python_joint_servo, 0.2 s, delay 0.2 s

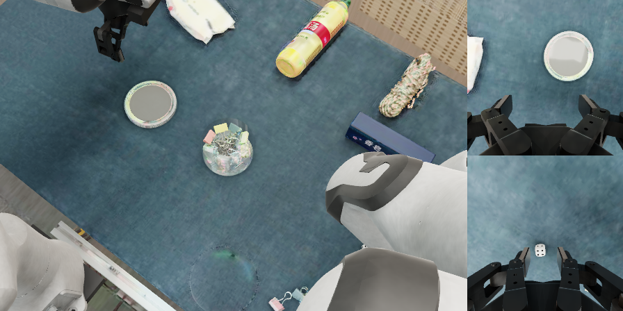R joints 12 6 -4 -156 18 157 -1, 376 -196 52, -8 10 -99, -81 -59 0, 36. L joints -26 -1 43 -148 2 147 51, 425 381 131, 0 0 -100, -98 -17 0, 85. Camera 55 -116 902, 34 24 -91, 58 -82 0
right.servo_j([0.211, 0.098, -0.074, -2.724, 0.318, 2.737, -0.014])
right.gripper.move(0.036)
left.servo_j([-0.450, -0.021, 0.756, -2.580, 0.028, 2.563, 0.891])
left.gripper.move(0.085)

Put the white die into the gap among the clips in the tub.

right.servo_j([0.211, 0.097, -0.068, -2.723, 0.324, 2.730, -0.015])
